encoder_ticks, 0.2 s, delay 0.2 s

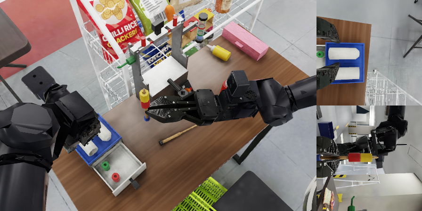R joints -28 -26 73 -80 -34 -35 2, 428 127 201, 51 83 20, 85 -52 0, 7. L joints -72 58 -77 -90 136 47 61, 507 290 132, 27 2 -96, 6 -100 0, 45. Camera 178 310 774, 38 -31 -87, -65 -76 -1
1735,1750,2876,1137,1665,1650,2069,7,1233,2702,1166,1028,3599,2586,2743,45

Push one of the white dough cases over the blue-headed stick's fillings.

1735,1750,2876,1137,1665,1650,2069,0,1249,2673,1154,1072,3550,2586,2696,46
